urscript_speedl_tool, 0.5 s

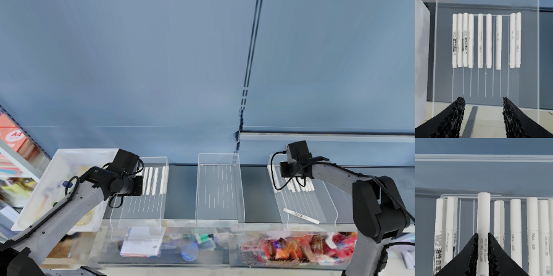R 351 845 525, -2 88 48, 100 1 3, 12. L -276 731 383, -2 91 41, 100 1 4, 44. Camera 890, -1 76 65, 100 1 0

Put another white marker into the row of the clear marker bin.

speedl(in_tool([-0.025, 0.003, 0.032, -0.02, -0.09, -0.02]), a=5) # right
rq_move(255) # right
speedl(in_tool([0.000, 0.000, 0.000, 0.00, 0.00, 0.00]), a=5) # left
rq_move(133) # left
